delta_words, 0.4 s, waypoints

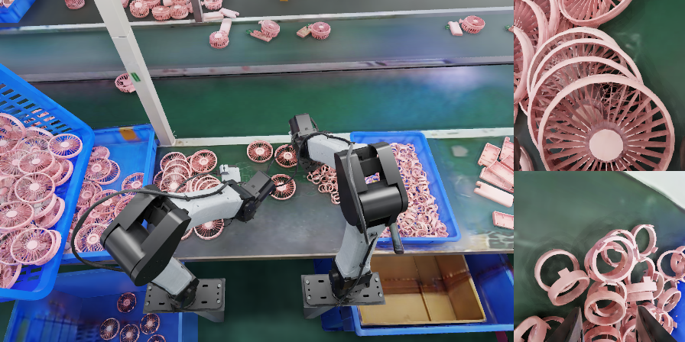R 190 781 516, 39 82 41, 79 -53 30, 33. L -134 771 381, -48 69 54, 88 40 27, 97. Camera 825, -2 86 52, 100 2 0

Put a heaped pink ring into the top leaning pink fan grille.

R right 2 down 5 near 3 tipnear 1 close 1 L right 2 down 5 near 2 tipnear 1 tipright 1 open 1
